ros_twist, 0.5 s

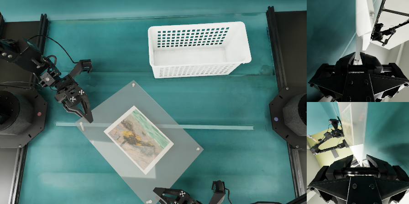R -229 -3 60, 49 79 -37, -46 -13 -88, 42. L -11 213 60, -67 -63 -39, -7 -46 88, 11. Camera -137 11 692, 27 1 -96, 0 -100 -1

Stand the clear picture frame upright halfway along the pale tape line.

right_twist: {linear: {x: 0.000, y: -0.001, z: 0.001}, angular: {x: 0.01, y: 0.00, z: 0.00}}
right_gripper: {position: 0.000}
left_twist: {linear: {x: -0.001, y: 0.001, z: 0.000}, angular: {x: 0.01, y: 0.00, z: -0.01}}
left_gripper: {position: 0.000}
